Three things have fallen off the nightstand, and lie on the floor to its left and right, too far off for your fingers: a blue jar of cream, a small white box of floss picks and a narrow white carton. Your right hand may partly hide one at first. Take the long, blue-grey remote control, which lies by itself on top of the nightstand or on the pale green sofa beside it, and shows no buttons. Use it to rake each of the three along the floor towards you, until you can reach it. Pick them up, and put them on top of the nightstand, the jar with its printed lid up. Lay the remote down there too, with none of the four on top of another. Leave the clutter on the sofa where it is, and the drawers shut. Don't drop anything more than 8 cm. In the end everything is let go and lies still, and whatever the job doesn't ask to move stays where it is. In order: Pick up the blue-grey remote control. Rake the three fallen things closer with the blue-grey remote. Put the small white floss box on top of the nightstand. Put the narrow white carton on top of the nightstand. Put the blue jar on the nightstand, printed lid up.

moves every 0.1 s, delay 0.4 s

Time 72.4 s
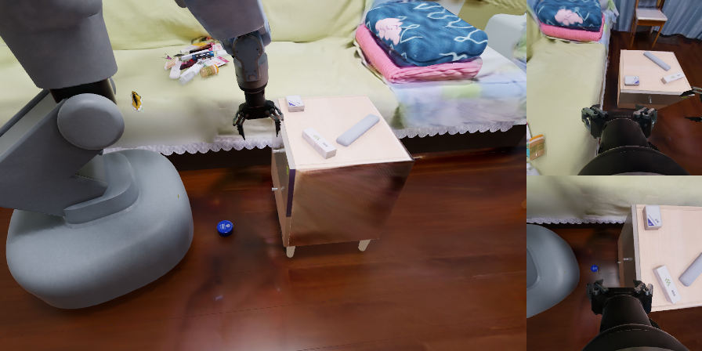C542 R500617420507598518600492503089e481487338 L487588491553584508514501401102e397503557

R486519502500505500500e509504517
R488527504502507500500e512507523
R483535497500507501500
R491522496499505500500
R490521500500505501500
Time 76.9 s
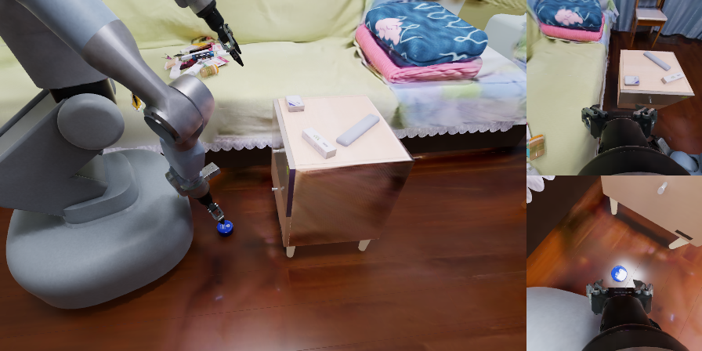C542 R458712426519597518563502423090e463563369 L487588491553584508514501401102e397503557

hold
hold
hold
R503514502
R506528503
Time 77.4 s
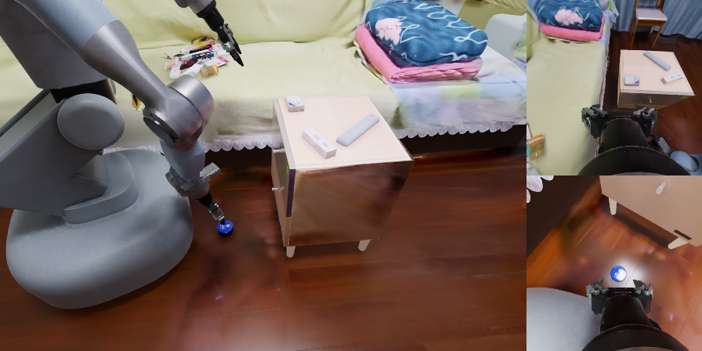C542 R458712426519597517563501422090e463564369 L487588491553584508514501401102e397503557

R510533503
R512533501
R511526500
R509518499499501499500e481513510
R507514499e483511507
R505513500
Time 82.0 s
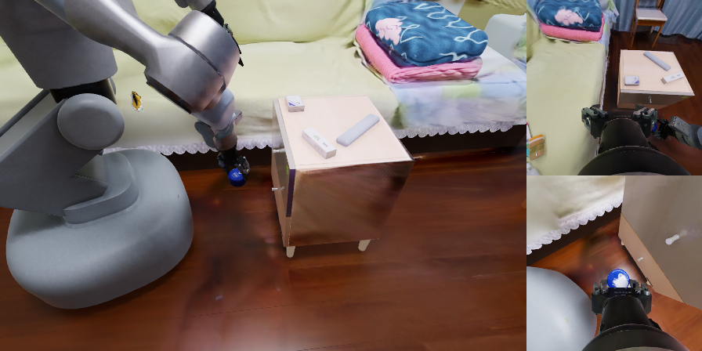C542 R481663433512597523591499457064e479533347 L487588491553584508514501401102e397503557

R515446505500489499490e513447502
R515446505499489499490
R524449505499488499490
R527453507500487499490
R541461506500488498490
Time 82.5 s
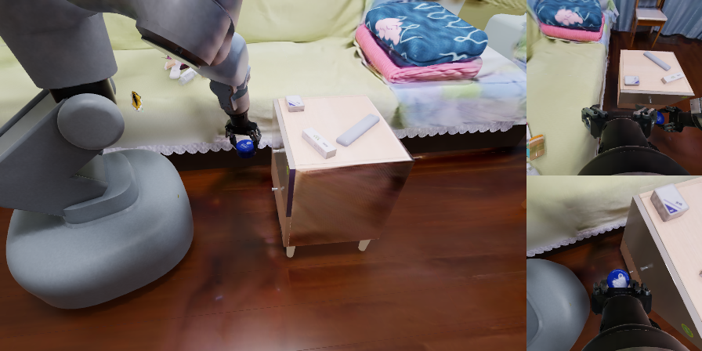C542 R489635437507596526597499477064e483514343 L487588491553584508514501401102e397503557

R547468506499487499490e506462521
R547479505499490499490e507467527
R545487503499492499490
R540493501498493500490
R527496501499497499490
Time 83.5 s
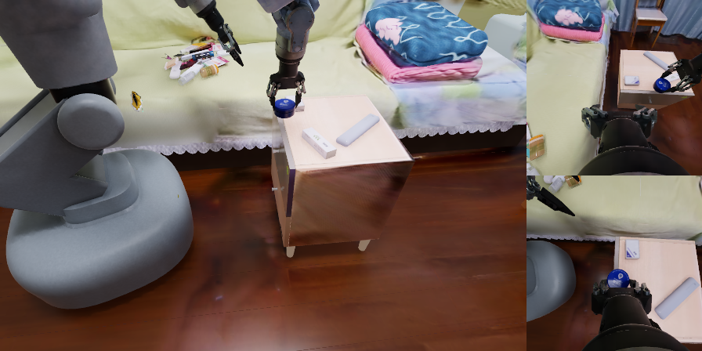C542 R519606444497596527599499514064e489481358 L487588491553584508514501401102e397503557

R529507501499495501490
R536506503499495500490
R528505499499497499490
R517511499
R510516499499499500490
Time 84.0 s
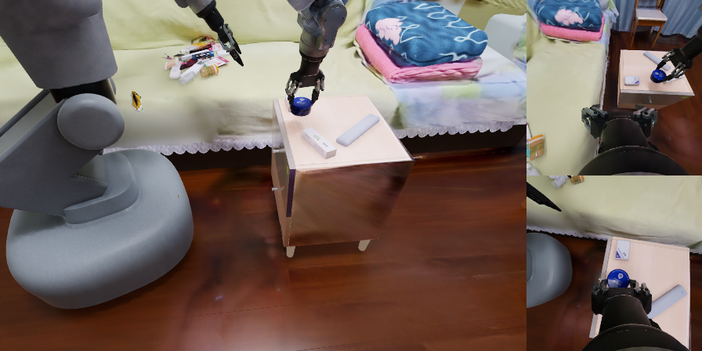C542 R533606447493596526597500526064e492481369 L487588491553584508514501401102e397503557

R506518499
R506514499e502516505
R505511498499499501490e501514502
R503508500
R504507500
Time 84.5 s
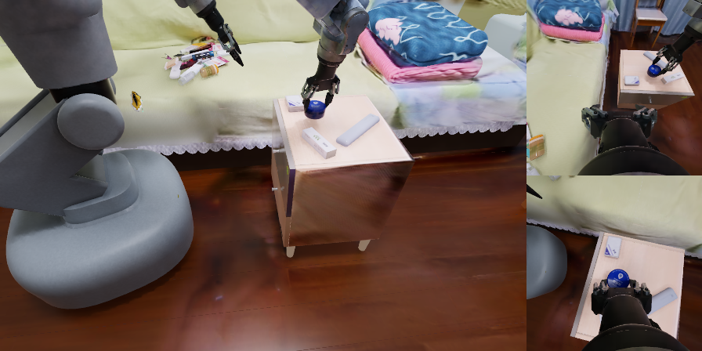C542 R543610448492596525595499531064e494487378 L487588491553584508514501401102e397503557

R502507501
R502507501
R502507501
R501505501
R500503500500499500525
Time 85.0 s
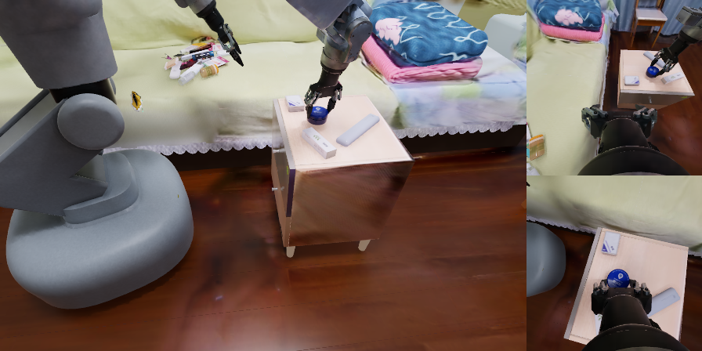C542 R545615448492597524595500532064e494493380 L487588491553584508514501401102e397503557

R500501501500499500525
R499501500500500500522
R499502500500500500507
R499502499
hold
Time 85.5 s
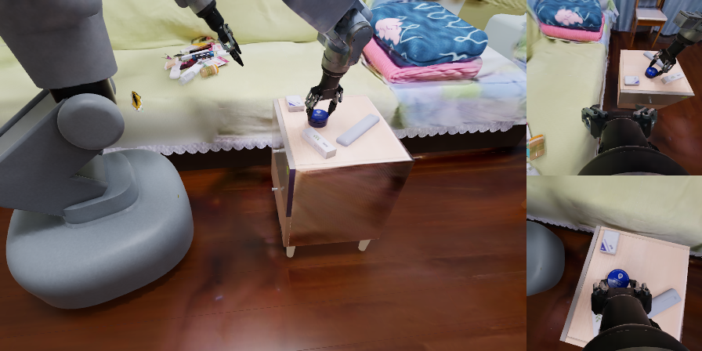C542 R546616448492597524595500532074e494494381 L487588491553584508514501401102e397503557

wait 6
R500483497
R501466495
R491456492
R476457489
R461463486e488473456
R456466487e486479454
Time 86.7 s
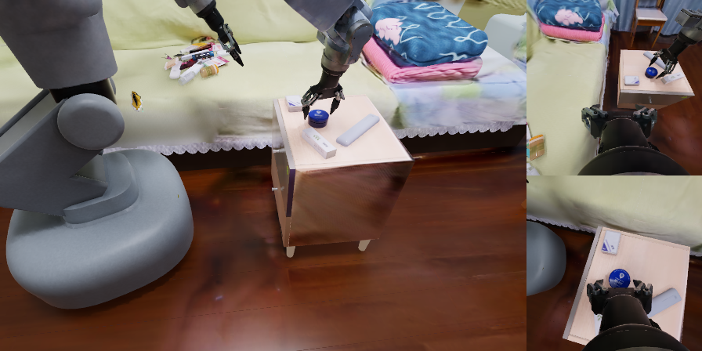C542 R546613447491597524595500532088e494492378 L487588491553584508514501401102e397503557

R453468490
R454466490
R472480494
R489494499
R498501500
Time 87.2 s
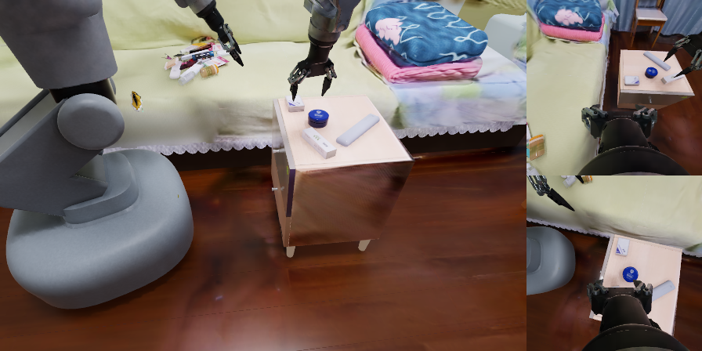C542 R532594440492597524595500531088e489478361 L487588491553584508514501401102e397503557

hold
hold
hold
hold
hold
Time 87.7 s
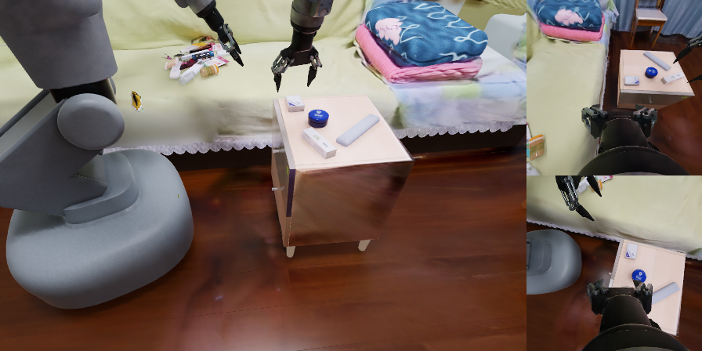C542 R523587438492597525595500532088e485473352 L487588491553584508514501401102e397503557

hold
hold
hold
hold
hold
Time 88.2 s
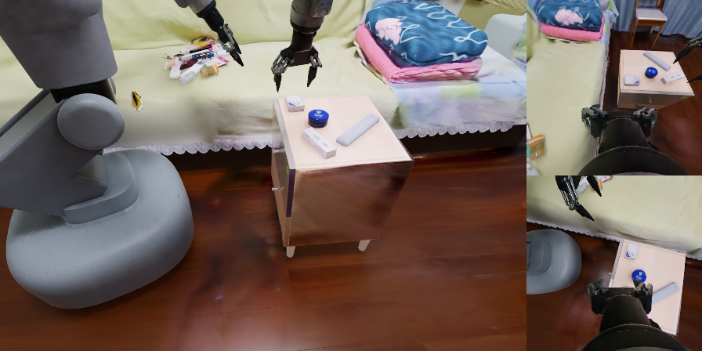C542 R523587438492597525595500532088e485473352 L487588491553584508514501401102e397503557

hold
hold
hold
hold
hold
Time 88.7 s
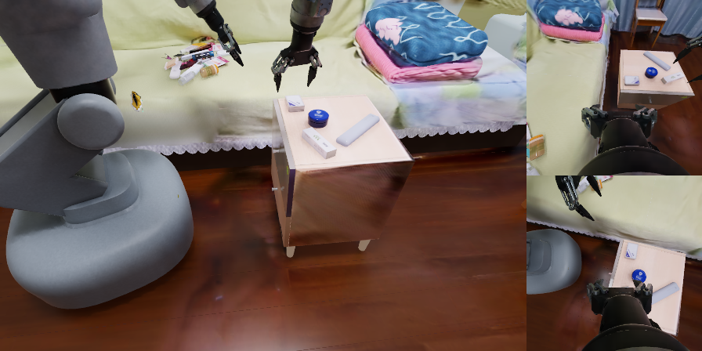C542 R523587438492597525595500533088e485473352 L487588491553584508514501401102e397503557

done
